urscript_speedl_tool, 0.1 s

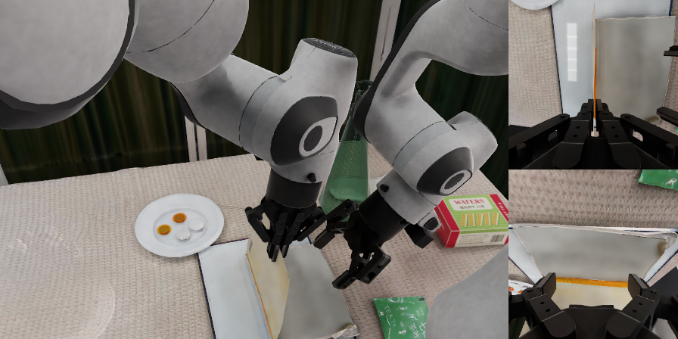R 128 651 553, -65 74 -16, 26 1 -97, 85. L 36 574 517, -17 98 -11, 96 19 21, 3. Camera 726, 0 62 78, 100 0 0

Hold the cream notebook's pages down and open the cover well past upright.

speedl(in_tool([-0.003, 0.000, -0.003, 0.00, 0.00, 0.00]), a=5) # right
rq_move(0) # right
speedl(in_tool([-0.006, 0.004, 0.026, 0.00, 0.00, 0.00]), a=5) # left
rq_move(255) # left
